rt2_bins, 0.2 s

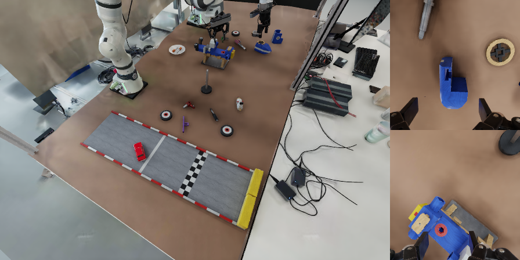R 419 -40 220, 19 6 -98, -71 -68 -18, 62. L 632 329 130, 22 -4 -97, 21 98 1, 87. Camera 846 -1128 869, -28 48 -83, 87 49 -2

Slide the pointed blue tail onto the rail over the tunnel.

0 138 125 124 136 139 106 75 133 129 114 128 127 127 0
